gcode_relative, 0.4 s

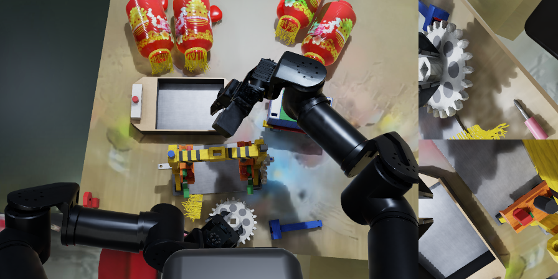R 484 -11 111, -7 40 -91, 55 78 30, 24. L 204 -38 78, 34 -37 -87, 74 68 0, 30. Camera 155 20 1162, 24 0 -97, 0 -100 0

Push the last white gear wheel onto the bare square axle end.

T1 G91 G1 X0.0 Y0.0 Z0.0 A0.0 B0.0 C0.0 S25.1
T2 G91 G1 X-0.4 Y54.9 Z11.0 A0.1 B4.8 C2.2 S0.0
